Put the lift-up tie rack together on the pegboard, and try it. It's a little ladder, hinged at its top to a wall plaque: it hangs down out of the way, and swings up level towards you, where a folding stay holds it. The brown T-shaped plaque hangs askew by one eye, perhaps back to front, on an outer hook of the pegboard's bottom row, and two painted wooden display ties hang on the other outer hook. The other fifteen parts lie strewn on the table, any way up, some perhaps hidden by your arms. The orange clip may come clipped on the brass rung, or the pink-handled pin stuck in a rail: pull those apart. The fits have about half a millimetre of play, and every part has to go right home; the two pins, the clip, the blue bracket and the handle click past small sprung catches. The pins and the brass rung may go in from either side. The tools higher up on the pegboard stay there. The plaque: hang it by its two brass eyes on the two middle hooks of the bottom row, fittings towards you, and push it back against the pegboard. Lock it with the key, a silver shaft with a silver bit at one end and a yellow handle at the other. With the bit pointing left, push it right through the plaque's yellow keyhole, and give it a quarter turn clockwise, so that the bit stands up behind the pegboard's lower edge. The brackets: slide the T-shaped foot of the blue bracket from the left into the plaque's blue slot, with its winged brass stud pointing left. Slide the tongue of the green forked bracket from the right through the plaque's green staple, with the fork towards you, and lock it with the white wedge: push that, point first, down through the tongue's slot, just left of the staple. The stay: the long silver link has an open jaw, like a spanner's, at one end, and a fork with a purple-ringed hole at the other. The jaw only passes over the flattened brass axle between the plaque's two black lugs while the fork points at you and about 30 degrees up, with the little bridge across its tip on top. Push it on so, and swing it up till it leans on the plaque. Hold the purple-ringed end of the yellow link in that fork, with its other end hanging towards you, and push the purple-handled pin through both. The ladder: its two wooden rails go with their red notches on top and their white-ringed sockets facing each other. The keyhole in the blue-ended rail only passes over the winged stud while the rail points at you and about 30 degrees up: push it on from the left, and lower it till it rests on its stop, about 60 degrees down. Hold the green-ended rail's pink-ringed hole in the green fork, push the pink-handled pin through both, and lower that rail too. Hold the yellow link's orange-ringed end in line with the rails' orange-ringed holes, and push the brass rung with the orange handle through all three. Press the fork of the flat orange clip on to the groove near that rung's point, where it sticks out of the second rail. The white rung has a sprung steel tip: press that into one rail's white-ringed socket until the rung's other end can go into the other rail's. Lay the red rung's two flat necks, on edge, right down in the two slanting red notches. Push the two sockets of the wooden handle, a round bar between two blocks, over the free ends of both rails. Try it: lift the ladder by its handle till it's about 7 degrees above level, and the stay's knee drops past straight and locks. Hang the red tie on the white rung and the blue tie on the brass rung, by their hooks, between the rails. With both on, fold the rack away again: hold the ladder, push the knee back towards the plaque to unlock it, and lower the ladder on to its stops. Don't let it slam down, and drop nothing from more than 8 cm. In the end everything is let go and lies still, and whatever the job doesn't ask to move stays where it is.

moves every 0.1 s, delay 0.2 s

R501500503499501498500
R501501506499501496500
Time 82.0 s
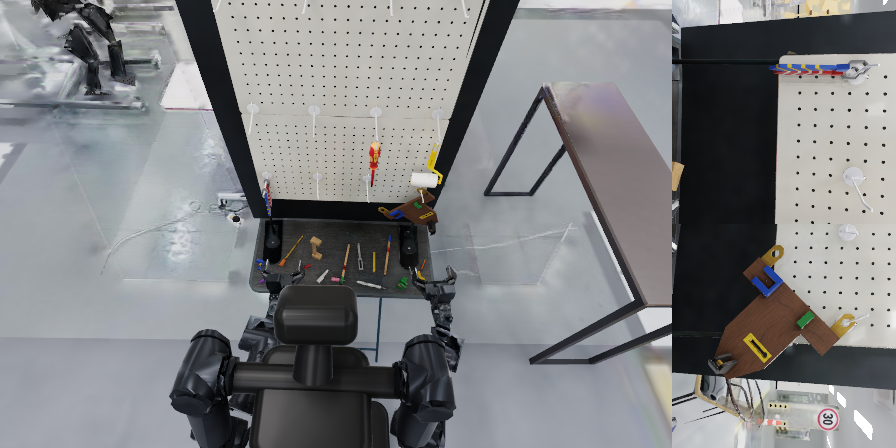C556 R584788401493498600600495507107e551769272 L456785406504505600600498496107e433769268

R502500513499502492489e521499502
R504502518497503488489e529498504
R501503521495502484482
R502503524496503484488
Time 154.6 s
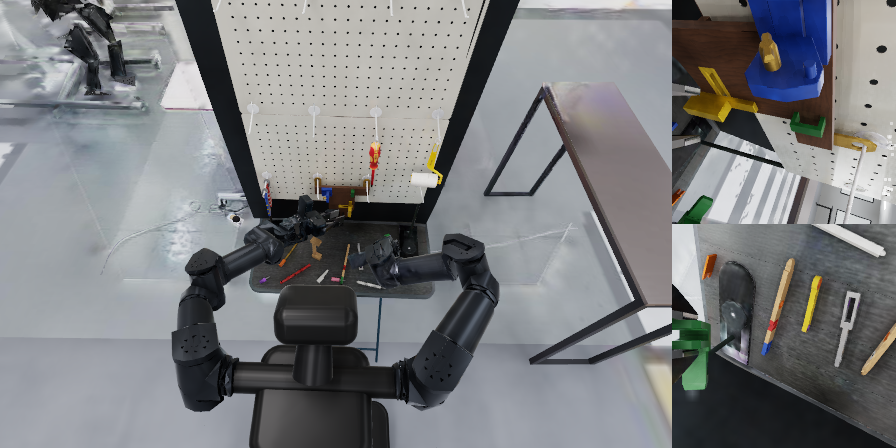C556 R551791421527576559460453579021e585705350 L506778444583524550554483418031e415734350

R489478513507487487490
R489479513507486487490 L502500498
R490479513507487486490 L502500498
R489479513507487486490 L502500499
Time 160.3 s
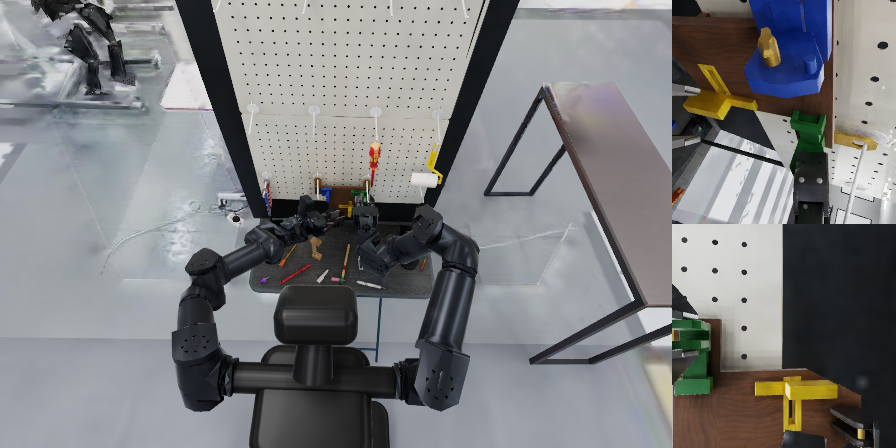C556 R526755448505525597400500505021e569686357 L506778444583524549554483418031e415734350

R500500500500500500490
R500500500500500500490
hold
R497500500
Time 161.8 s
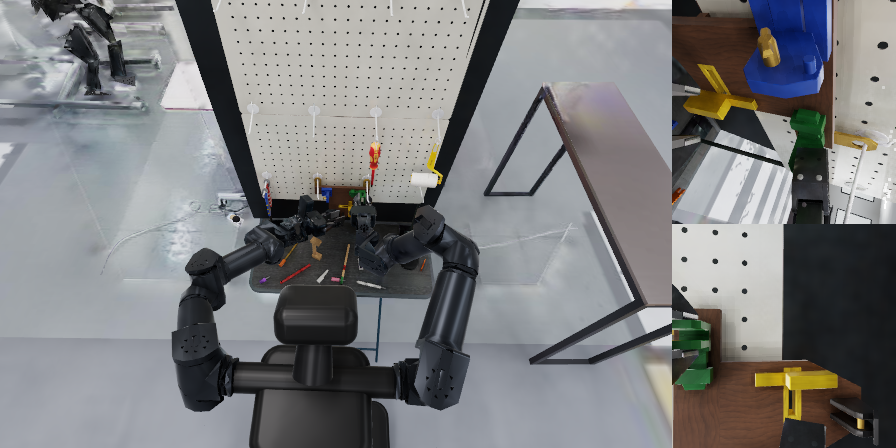C556 R523755448503525597400500503021e569686358 L506778444583524549554483418031e415734350

R493500500
R493500500e502506500
R494500501e503506500
R495500501
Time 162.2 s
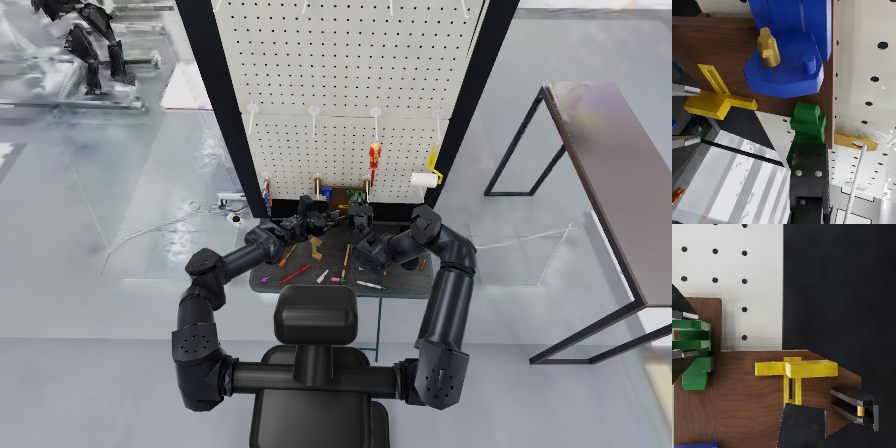C556 R520755448503525597400501503021e567687358 L506778444583524549554483418031e415734350

R495500500
R494500500
R494500500
R494500500
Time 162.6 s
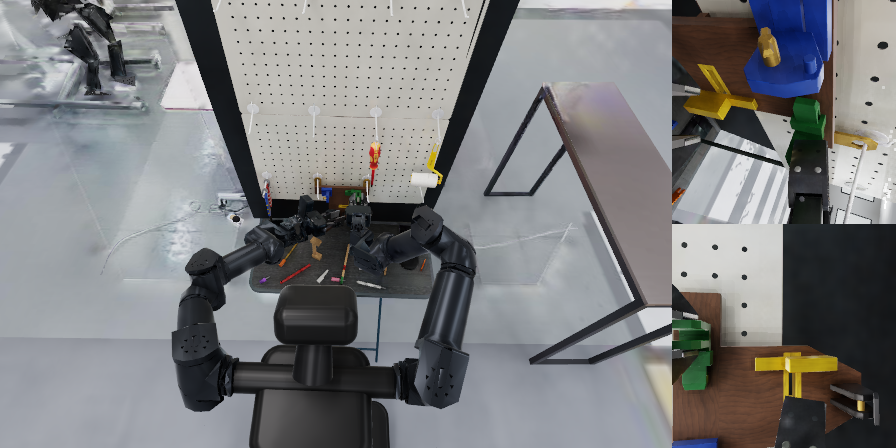C556 R520755448504525597400500504021e568688358 L506778444583524549554483418031e415734350

R494500500
R494500500
R494500500
R494500500
R494500500
R494500500
R494500500
R494500500
R494500500
R494500500
R494500500
R495500500500499500514 L500503495502502501500
R495500500 L501506491503503503500
R496500499500499500508 L502515480505505506500
R501500499 L503522472506507509500
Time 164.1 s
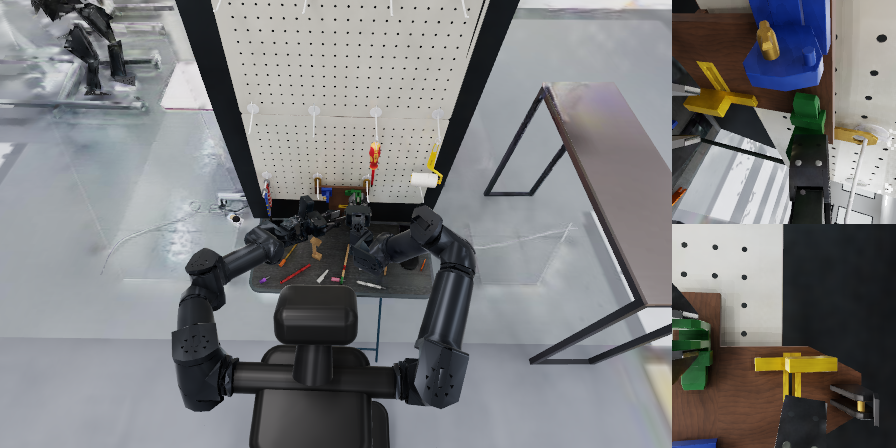C556 R519755448504525597400500504030e567688358 L506779443584525548552486416031e414734350

L501517480503505506500
R502499497 L502515481504506506500
R502498495e508502498 L502519475508508509500
R502498496e508503498 L502516479505506507500
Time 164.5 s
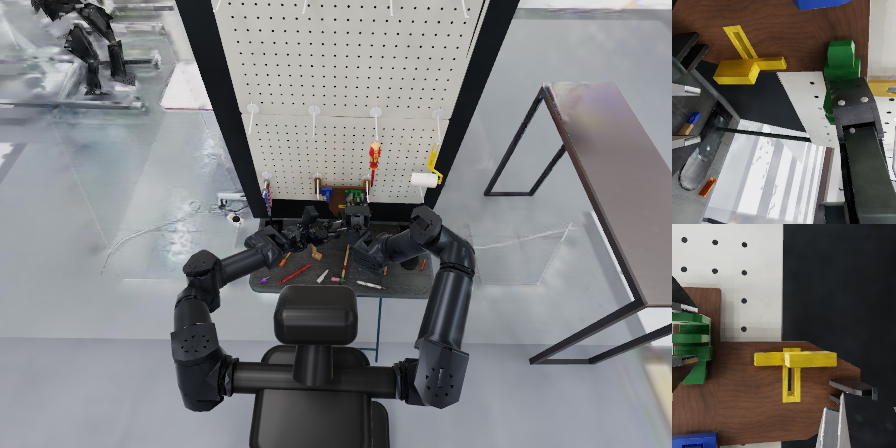C556 R519755448503525597400501503031e568688358 L507785434585530543546498411031e411734349

R501498490 L500512483505507506500
R500497482 L500511484508511508500
R500495480 L498510486509513509500
R501494481 L497506492510513509500
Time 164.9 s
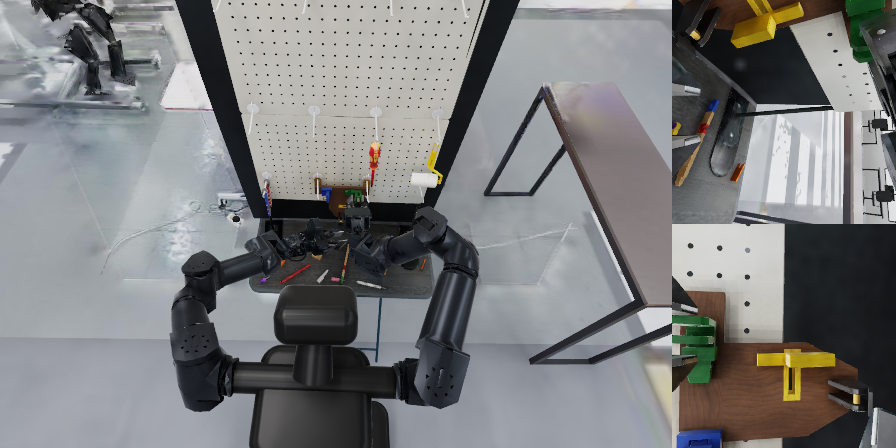C556 R519754444503525597400501503031e570688357 L508792425587536535533512406031e410734349

R501495486 L497505494510513509500
R501497491 L498505494509514509500
R501498496 L498505493509514509500
L498504494509513508500e506498503
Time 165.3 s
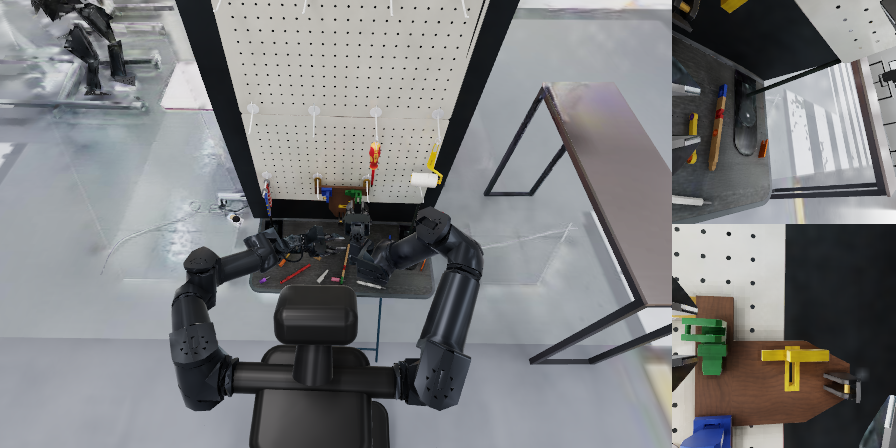C556 R519753438503525597400501503031e571686357 L507794422587543523511528405031e411732350

L498505494509513508500e506499503
L498504494509513508500
L498505493509514508500
L498504494509514508500
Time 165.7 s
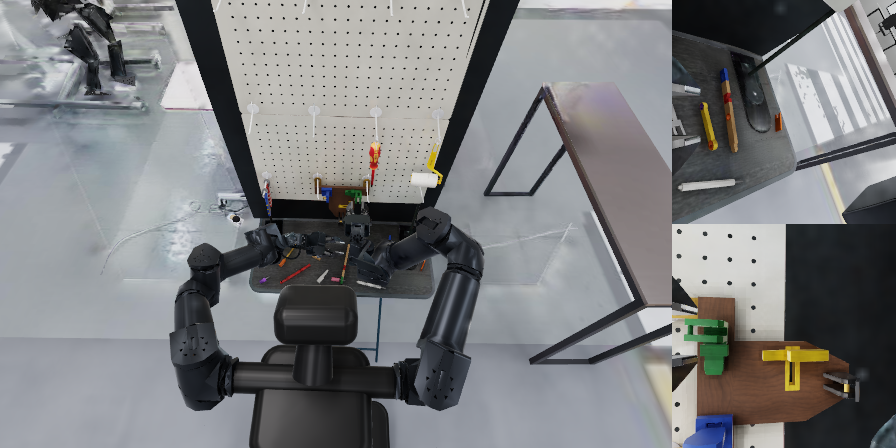C556 R519752437503525597400501503031e571685357 L507797419585552512488541409031e414730352

L497506494509513509500
L497505494509513509500
L497504494509514508500
L498504494510514508500
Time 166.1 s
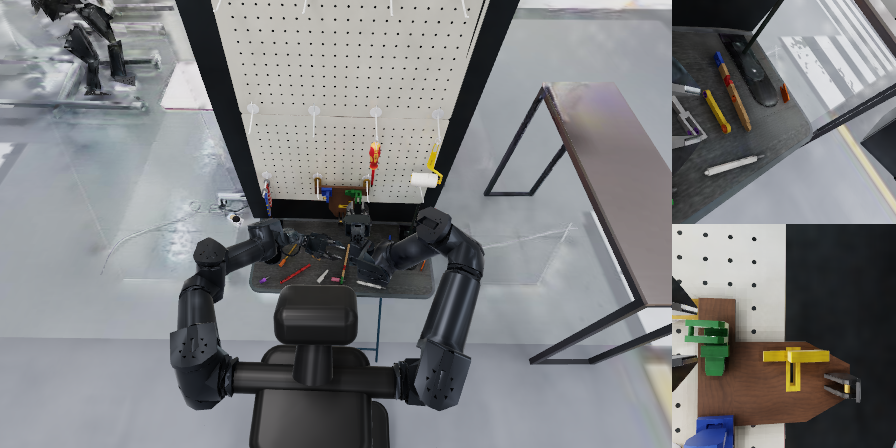C556 R519752437504525597400500504031e571685357 L506799416579561503465549420031e418728354

L497505494510514509500
L498505493509514509500
L498505494509514509500
L498505494509514508500
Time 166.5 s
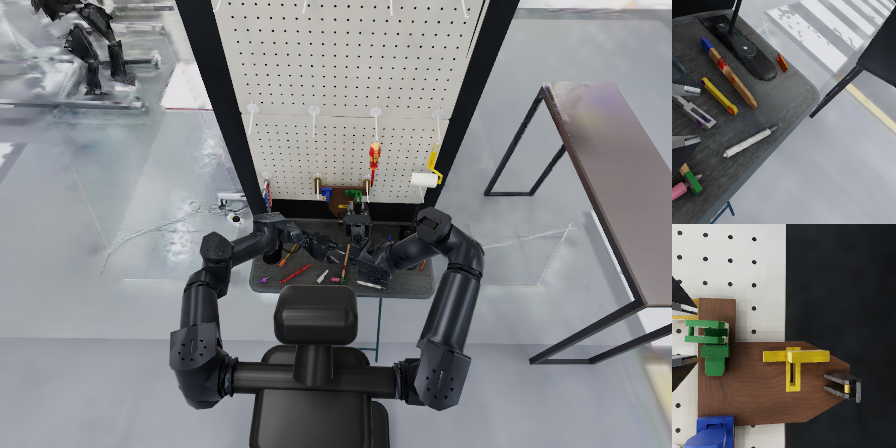C556 R519752437504525597400500504031e571685357 L505801413571571496443553437031e421725357

L497504494509514508500
L497504494509513508500
L498504493509513508500e504495502
L499504492509514509500e504496502
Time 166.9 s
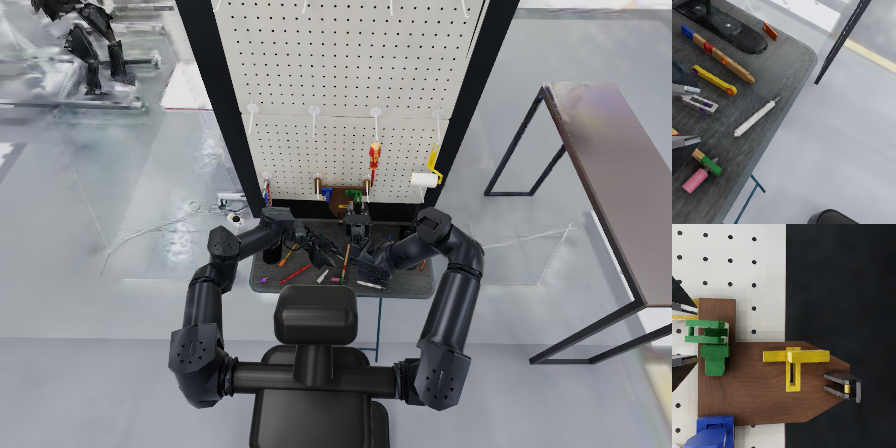C556 R519752437504525597400500504031e571685357 L503803410560580493426552458031e425722358

L502503492509514508500
L502503491509515507500
L500503491508515508500
L498504492508514508500
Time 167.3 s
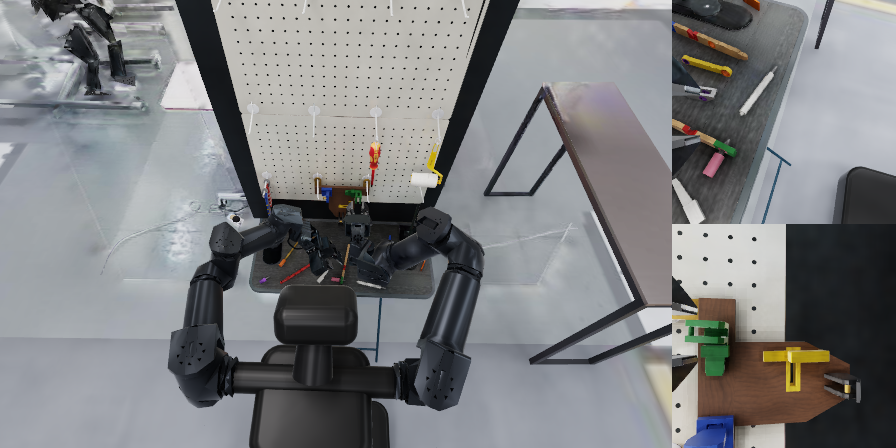C556 R519752437504525597400500504031e571685357 L502806407548588494413546481031e427719359

L499504492509514508500
L498504491509515508500
L500504491509515508500
L499504492509514509500e502498501
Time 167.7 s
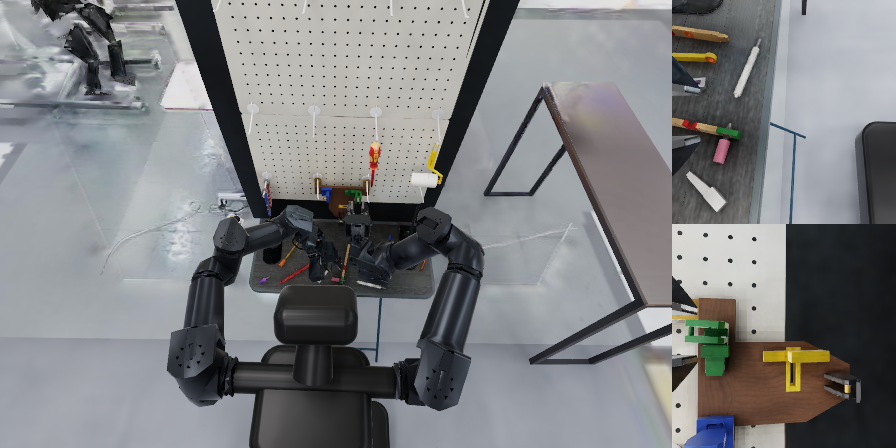C556 R519752437504525597400500504031e571685357 L501808405536593497407536505031e429716361

L498505492509514509500e502501500
L500505491508514507500
L493513493507515507500
L487519498507516507500
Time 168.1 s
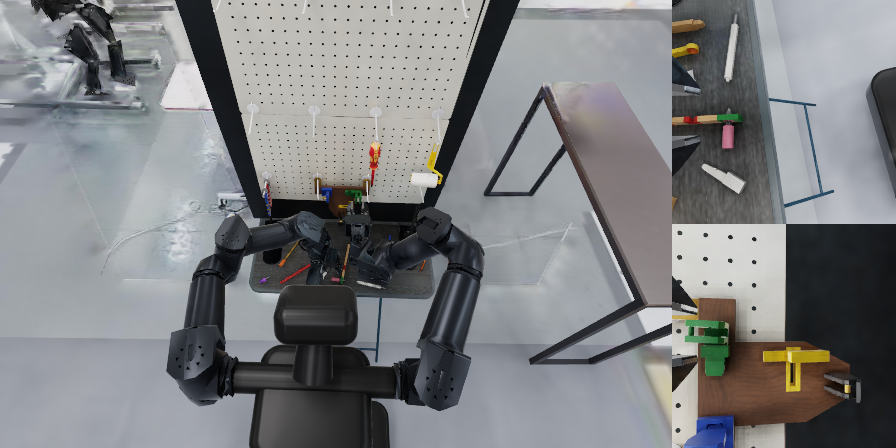C556 R519752437504525597400500504031e571685357 L500810402523597505406521529031e430714361

L480524502506514507500
L477525504504512506500
L480523504503510504500e501511497
L483520502503508504505e499513496
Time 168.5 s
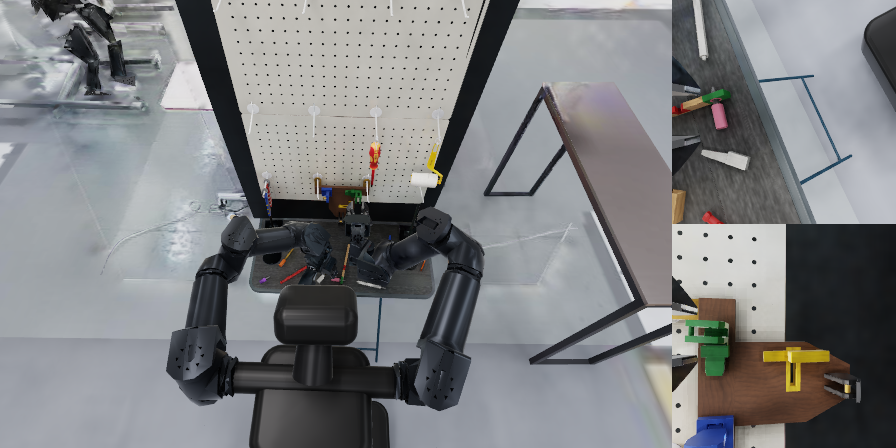C556 R519752437504525597400500504031e571685357 L493818404516598510413509549031e432715361

L488517499501505502505
L490514500501504502500
L490512501501504502500
L493510499500504501500
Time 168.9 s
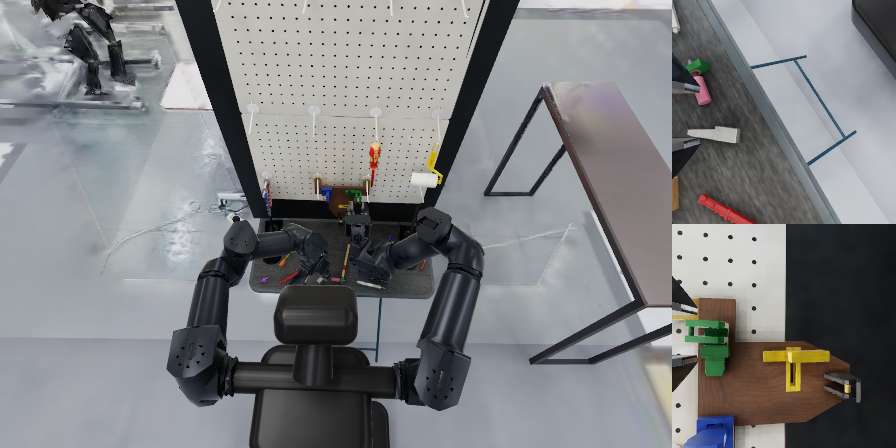C556 R519752437504525597400500504031e571685357 L487825406513598513418503557035e432718360

L493508500500503501500
L494507499501502501500
L495507499501502501500e497508497
L494508498500503501500e498509497
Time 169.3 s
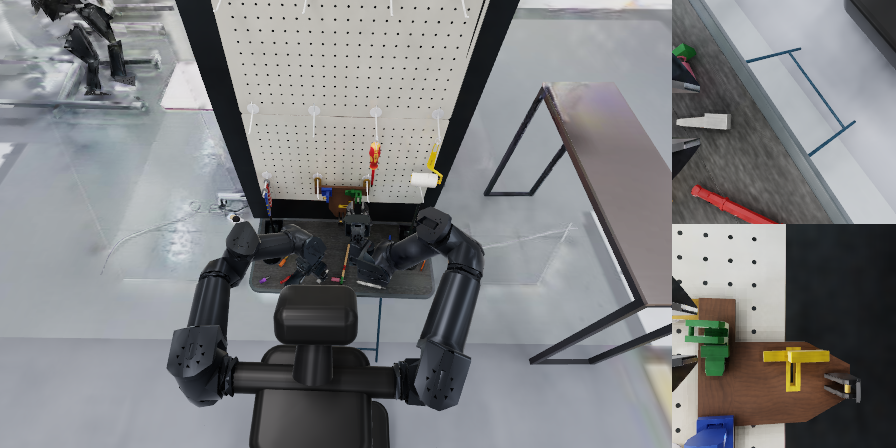C556 R519752437504525597400500504031e571685357 L485827406512598514421501561035e433719360

L496508498500502500500
L497505499
L498503498
L499502498
